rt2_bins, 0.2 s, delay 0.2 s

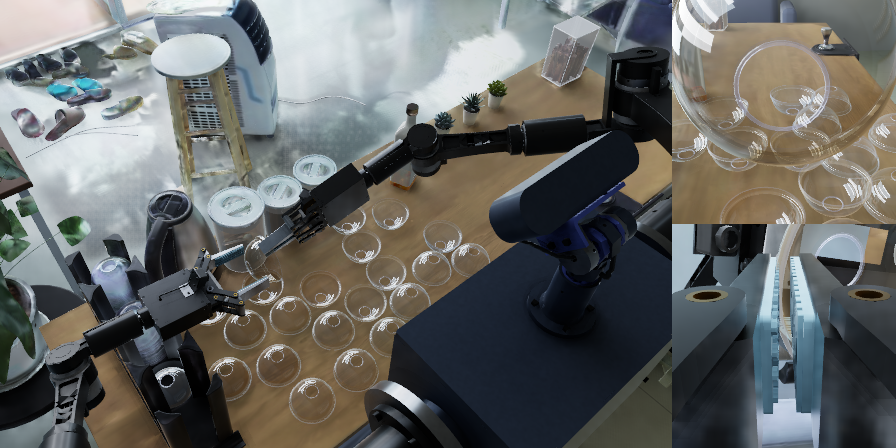R 480 71 310, 12 94 -32, 14 -34 -93, 4. L 489 100 269, -5 -100 -6, -100 5 -1, 83. Camera -120 393 1114, 53 -42 -74, -62 -79 0

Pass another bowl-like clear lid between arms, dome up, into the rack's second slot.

0 128 128 128 128 128 128 246 128 128 128 128 129 129 24
